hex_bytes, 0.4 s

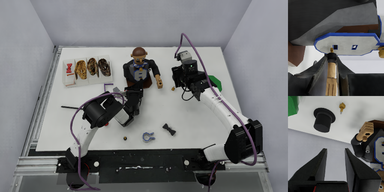R 207 774 555, -11 60 79, -95 17 -26, 37. L 1 872 594, -3 0 100, -1 -100 0, 15. Camera 962, 2 87 50, 100 -3 0

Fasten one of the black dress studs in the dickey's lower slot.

800800800800800800983809800801800800800FFF
